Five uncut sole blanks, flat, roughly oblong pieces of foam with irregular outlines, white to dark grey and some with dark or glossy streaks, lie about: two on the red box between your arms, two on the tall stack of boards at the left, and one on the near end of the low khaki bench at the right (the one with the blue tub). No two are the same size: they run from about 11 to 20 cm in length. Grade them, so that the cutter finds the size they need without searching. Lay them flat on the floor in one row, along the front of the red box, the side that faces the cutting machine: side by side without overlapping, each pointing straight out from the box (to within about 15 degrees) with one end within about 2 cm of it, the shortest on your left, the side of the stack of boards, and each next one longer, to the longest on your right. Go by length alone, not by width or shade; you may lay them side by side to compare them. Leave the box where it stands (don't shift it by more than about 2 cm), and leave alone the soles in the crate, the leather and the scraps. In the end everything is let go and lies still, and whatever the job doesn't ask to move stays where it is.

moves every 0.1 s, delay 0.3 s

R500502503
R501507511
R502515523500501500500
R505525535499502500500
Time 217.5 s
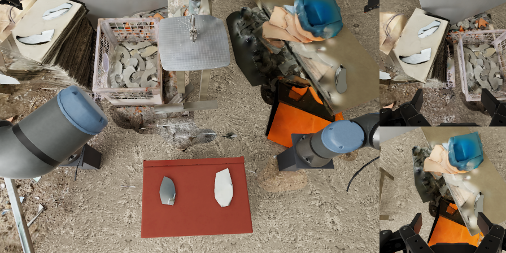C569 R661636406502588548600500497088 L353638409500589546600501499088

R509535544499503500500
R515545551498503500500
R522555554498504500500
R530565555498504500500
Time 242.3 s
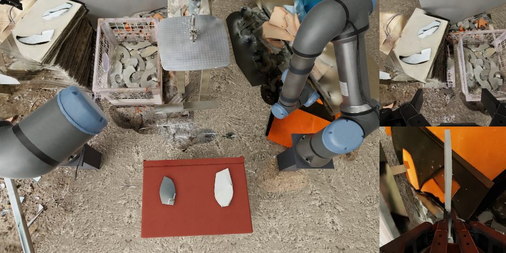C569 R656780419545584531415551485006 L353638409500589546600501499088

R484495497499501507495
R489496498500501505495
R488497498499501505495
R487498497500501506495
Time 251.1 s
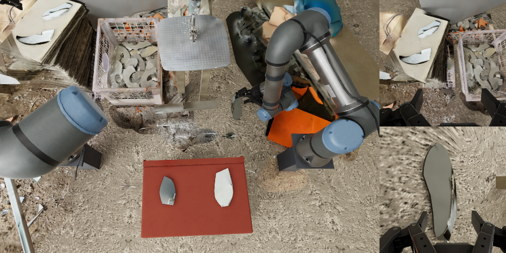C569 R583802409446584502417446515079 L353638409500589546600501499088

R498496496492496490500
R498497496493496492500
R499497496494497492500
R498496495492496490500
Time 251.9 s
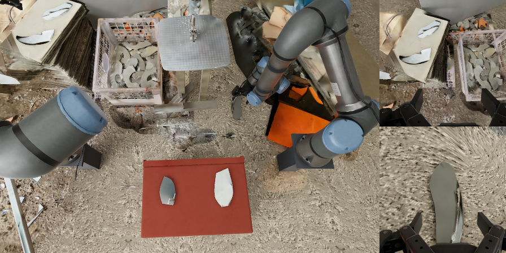C569 R581801404474593474404477514088 L353638409500589546600501499088

R498497497496498494500
R498497497497498495500
R499497498497498496500
R499497498497498497500
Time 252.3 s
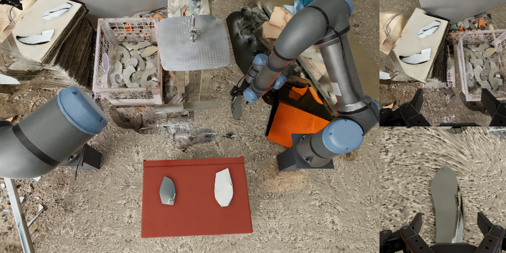C569 R581801403481593468402485513088 L353638409500589546600501499088

R499497498497498497500
R498497498497499497500
R498497499497499497500
R499498498498499497500
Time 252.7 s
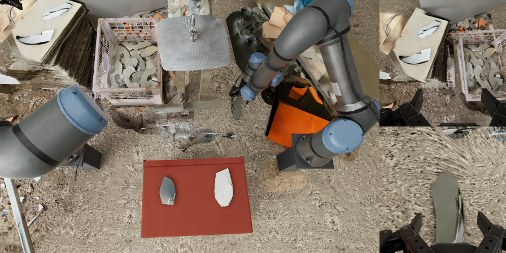C569 R581800402487592464401490511088 L353638409500589546600501499088

R499498498498499497500
R499497498498499497500
R498497498497499497500
R498497498497498497500
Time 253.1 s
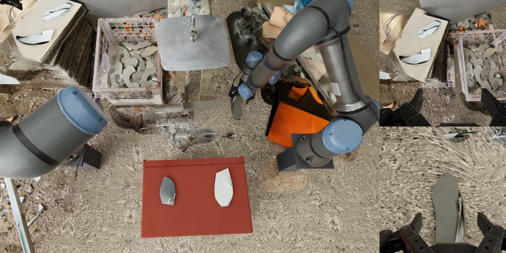C569 R580800401491591461401494510088 L353638409500589546600501499088

R499498498498498497500
R499498499
R499498500
R499498501
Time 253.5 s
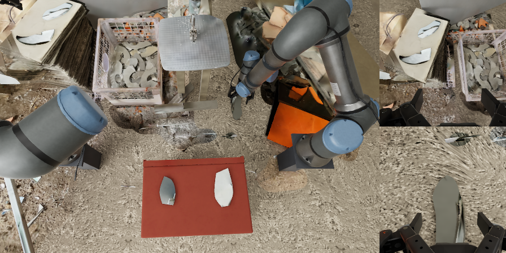C569 R580799400495590457400499509088 L353638409500589546600501499088

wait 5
R500511499497498500500
R500532497493494499500
R500542496492493500500
R501529496495495500500
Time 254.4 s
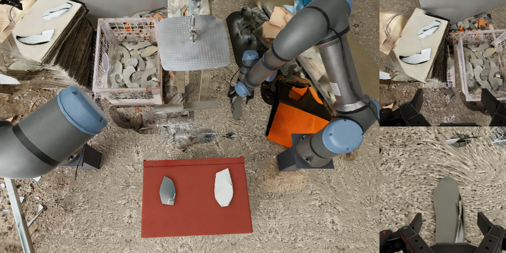C569 R580799400496590457400500508088 L353638409500589546600501499088

R501510498
hold
hold
hold
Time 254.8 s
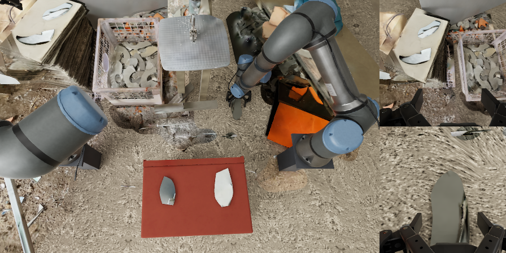C569 R580809399499587450400500501088 L353638409500589546600501499088

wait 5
R500500499500500500460
R500500500500500500460
R500500500500500500460
R500500500500500500460
R500500500500500500460
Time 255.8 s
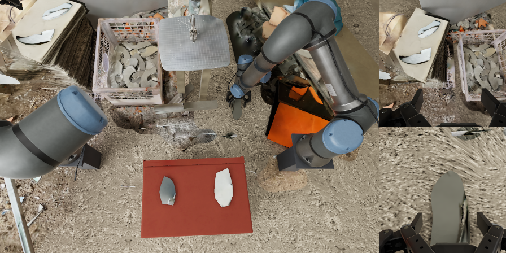C569 R580810399499587450400500501078 L353638409500589546600501499088

R500499500500500500460
R500494500500500500460
R500489500
R500484500
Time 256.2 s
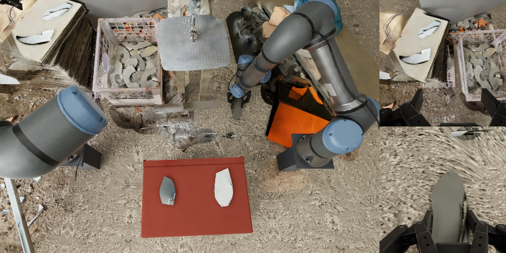C569 R580810399499587450400500501061 L353638409500589546600501499088

R500484501
R500489501
R499495501
hold
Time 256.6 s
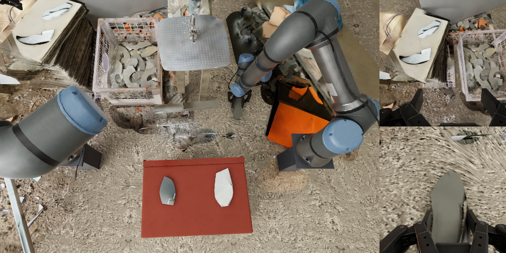C569 R580806399500587450400500501061 L353638409500589546600501499088

hold
R496499488
R488498458500500498490
R482496419501499496490
R485491393501498494490
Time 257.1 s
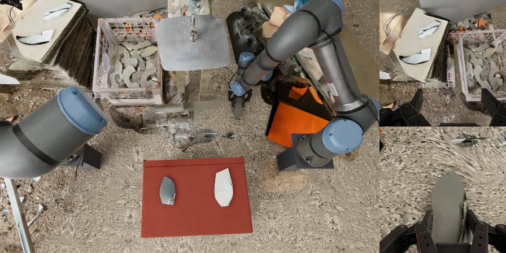C569 R580804399500587450400500501061 L353638409500589546600501499088

R497486387501498494490
R507482402500499495490
R510485435500499497490
R505492470
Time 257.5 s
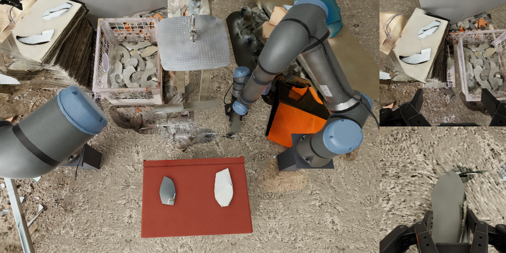C569 R574803370505587451400505499061 L353638409500589546600501499088

R501498493
hold
hold
hold
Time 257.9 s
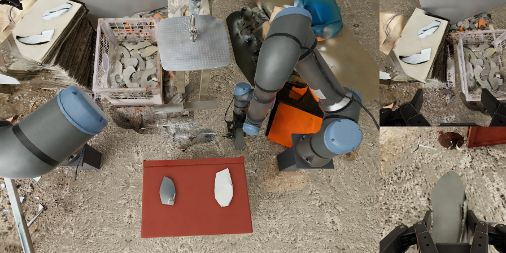C569 R576798348509586451400509498061 L353638409500589546600501499088

R484503491501500502490
R453510466500498505490
R429515439499496508490
R437514437498496507490
R468507463499498504490
R492502489
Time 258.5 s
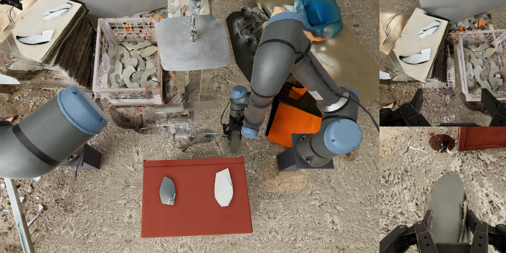C569 R566800342506587451400505497061 L353638409500589546600501499088

hold
hold
hold
hold
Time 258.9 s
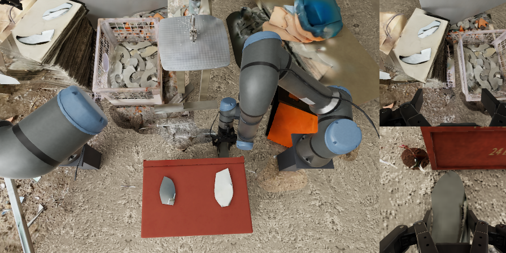C569 R553803330503587450400500494061 L353638409500589546600501499088

R500506497
R500517490
R500522487
R501515491
R500505497
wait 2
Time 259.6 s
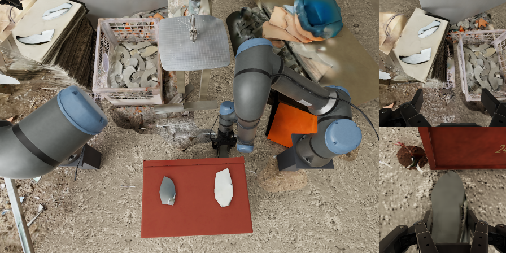C569 R554808327503587450400500494061 L353638409500589546600501499088

hold
R500500500500500500527
R500500500500500500527
R500500500500500500527
R500499500500500500520
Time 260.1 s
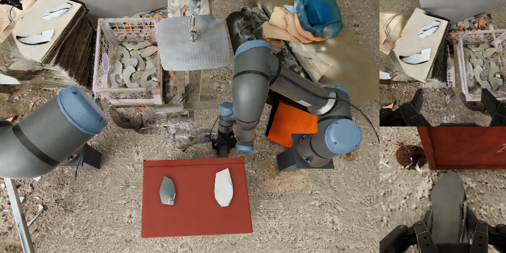C569 R553808327503587450400500494061 L353638409500589546600501499088

R500494500500500500506
R500489500
R500485500
R500485500
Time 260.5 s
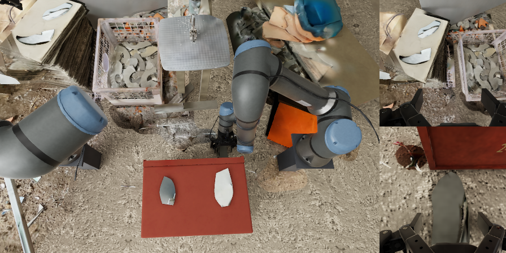C569 R554808327503587450400500494088 L353638409500589546600501499088

R500490500
R499495500
hold
hold
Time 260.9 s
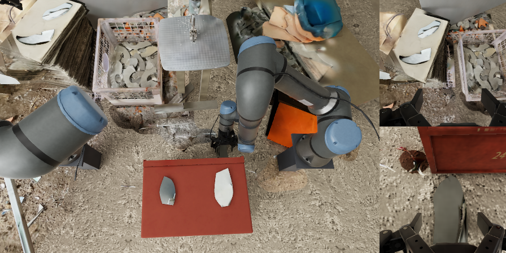C569 R554804327503587450400500494088 L353638409500589546600501499088

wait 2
R501495507501501500500
R505484528504505501500
R515469557509510501500
R529455583513515502500
R549445598517518500500
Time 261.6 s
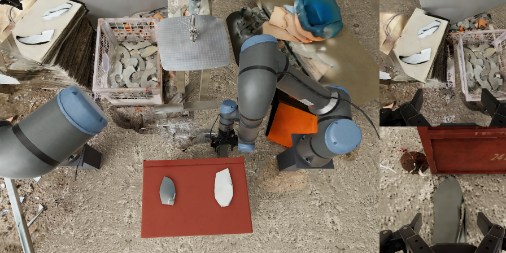C569 R554802328503587451400500495088 L353638409500589546600501499088

R571440602519520499500
R592439596520522497500
R606443581520522496500
R610449562518521494500
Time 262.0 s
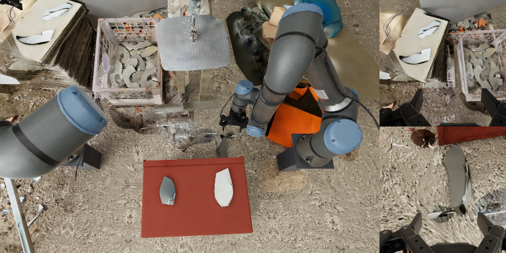C569 R567786357494594467401499514088 L353638409500589546600501499088

R603459541515518493500
R585470524511514494500
R556482511507509496500
R525493504503504498500
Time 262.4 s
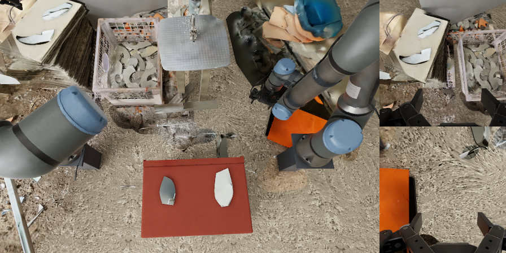C569 R605766383495600491408499539088 L353638409500589546600501499088

R507499501
hold
hold
hold
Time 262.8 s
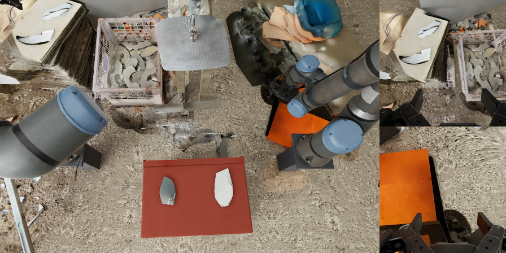C569 R624760387500600500413500549088 L353638409500589546600501499088

L500500501
L498500502500498499500
L496499505499496497500
L493499508499493496500
L491499512498491494500
L489500514498489494500
L487499518498487492500
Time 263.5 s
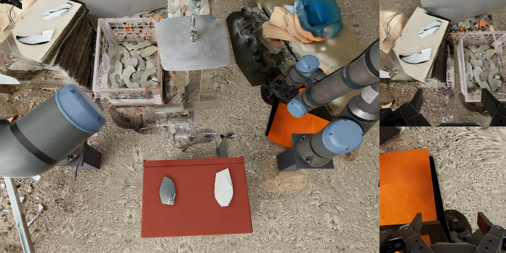C569 R624760387500600500413500549088 L352638410500589546600499502088

L486500520497486492500
L485501524497484490500
L484503526496482490500
L482506529496480489500
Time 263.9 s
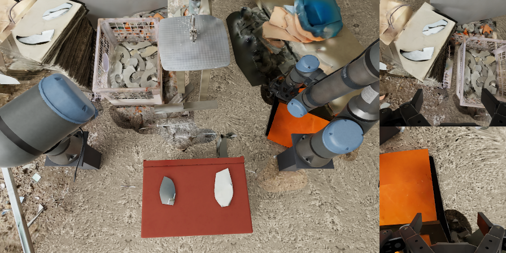C569 R624760387500600500413500549088 L348638415502590543598490516088

L481508532495479489500
L481510534495478489500
L481512537495477489500
L481515539494476489500
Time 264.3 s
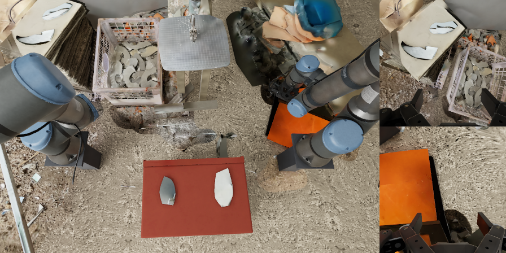C569 R624760387500600500413500549088 L342640425504592539590480539088

L481519541494476489500
L483522542493475490500
L483526543493474490500
L485528544493473491500
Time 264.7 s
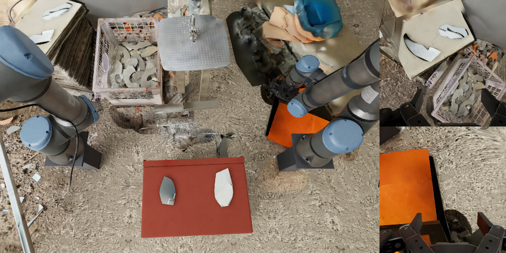C569 R624760387500600500413500549088 L336645439506594533571472565088

L486532545493473491500
L488534545493474492500
L489537544493474492500
L491539543493474493500
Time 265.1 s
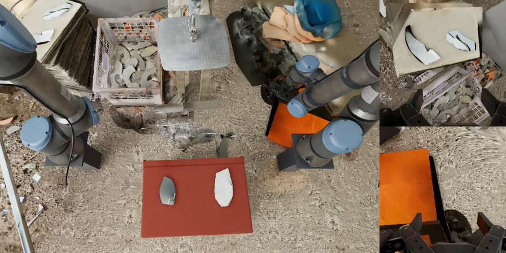C569 R624760387500600500413500549088 L331654454508596527543472586088

L493541542492474494500
L495542540492476495500
L496543538493476496500
L498543535494477496500
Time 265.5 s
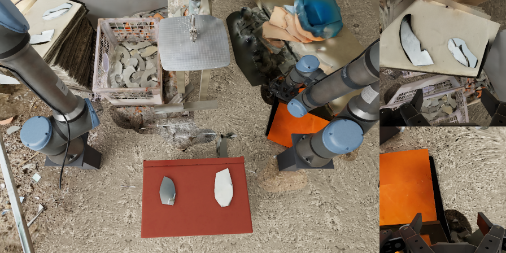C569 R624760387500600500413500549088 L328668470509597520509479597088

L499543533494478497500
L501541530494480497500
L501540528494481498500
L502537524495483498500
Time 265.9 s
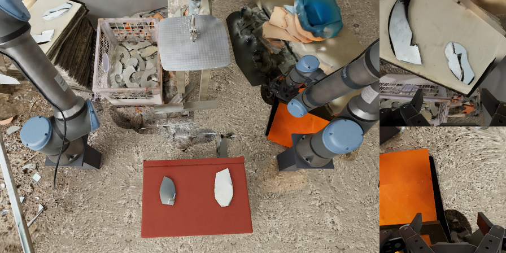C569 R624760387500600500413500549088 L327683484509599514479488597088

L502535521495485499500
L503531518496487499500
L503526516497488499500
L503521512498491499500
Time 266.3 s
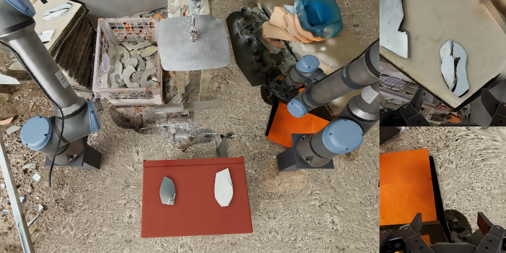C569 R624760387500600500413500549088 L328698493509599509457496590088

L502515509498493500500
L501510505499496500500
L500504503
hold
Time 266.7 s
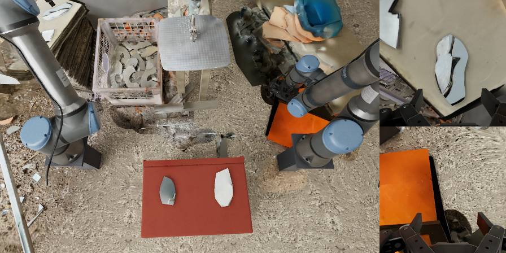C569 R624760387500600500413500549088 L329707498509599506445500584088

hold
hold
hold
L500516501
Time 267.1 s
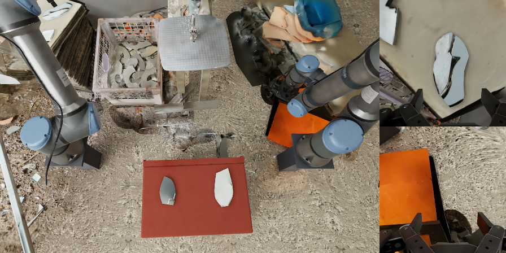C569 R624760387500600500413500549088 L330708499509599506443500582088

L501544502
L502556501
L502537500
L502512500
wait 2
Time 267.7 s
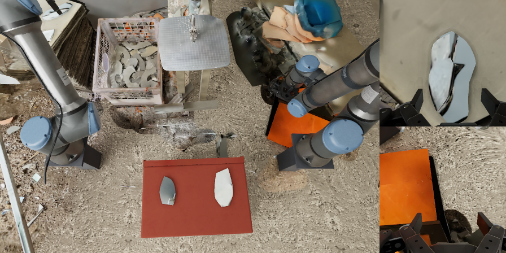C569 R624760387500600500413500549088 L330721500509599506443500582088

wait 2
L500500500500500500460
L500500500500500500460
L500500500500500500460
L500500500500500500460
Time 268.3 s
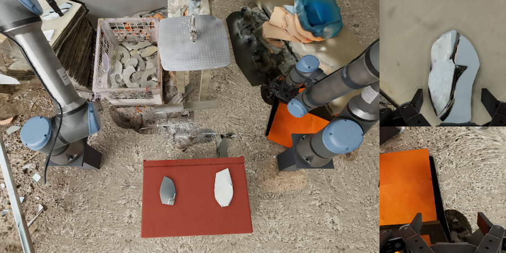C569 R624760387500600500413500549088 L330723500509599506443500582087

L500500500500500500460
L500500500500500500460
L500495500500500500460
L500490500
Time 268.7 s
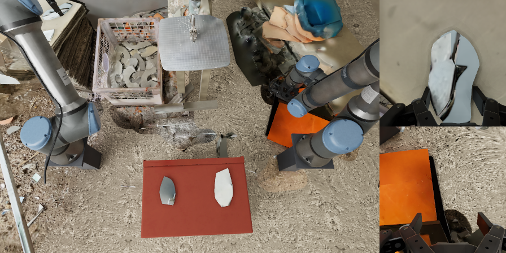C569 R624760387500600500413500549088 L330723500509599506443500582067

L500484500
L499481500
L499486500
L499492500
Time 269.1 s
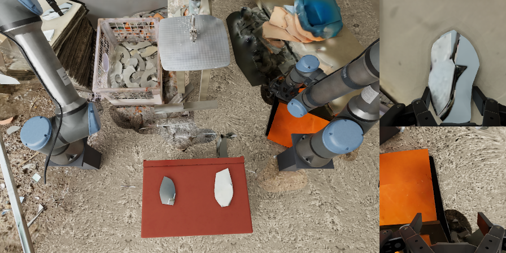C569 R624760387500600500413500549088 L330722500509599506443501582067

L499497501
L499497501
L499497501
L500498500
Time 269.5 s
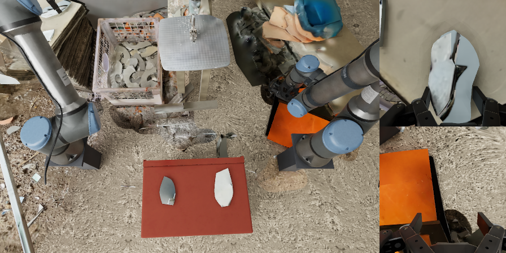C569 R624760387500600500413500549088 L330718500509599506443500582067

hold
hold
hold
hold
L507500499500501500490
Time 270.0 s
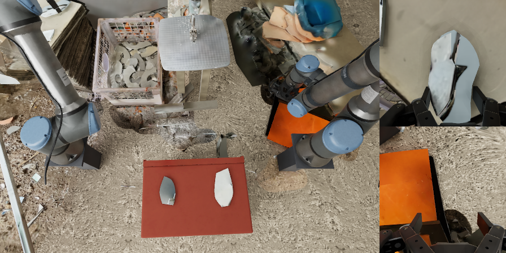C569 R624760387500600500413500549088 L330717500509599506443500582067

L527497494500505501490
L556495486500511502490
L585493474500516504490
L605493461500521505490
L619493445500524506490
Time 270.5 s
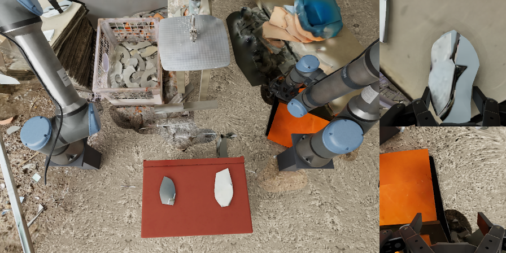C569 R624760387500600500413500549088 L335717498508599506446500584067

L624495428501527506490
L622498412501529507490
L613503398502530507490
L599507389502530507490
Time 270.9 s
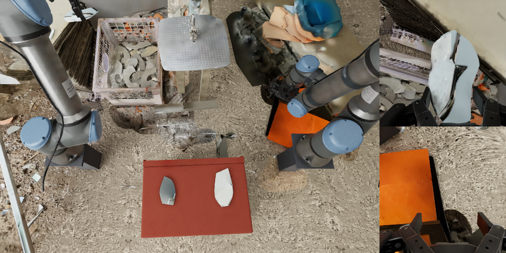C569 R624760387500600500413500549088 L373715481504600505469497595067

L582510386502528506490
L564512389502527506490
L547513398502524505490
L532513413502520504490
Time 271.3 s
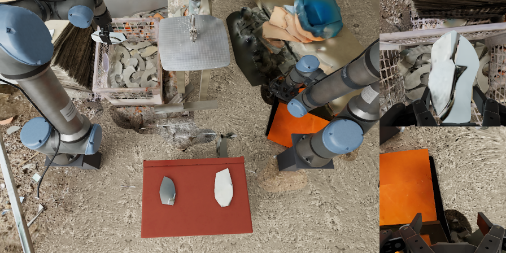C569 R624760387500600500413500549088 L414716438497600507511493599067

L520512434502515503490
L511508459501509502490
L504504482501504501490
L501501496
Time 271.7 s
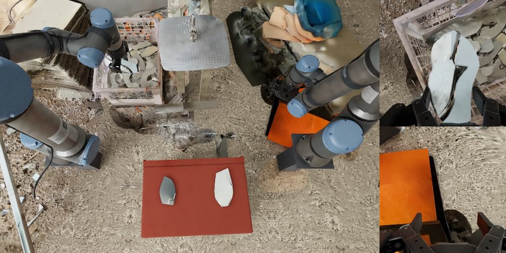C569 R624760387500600500413500549088 L426720407494599511535492593067

hold
hold
hold
L508504494499503500490
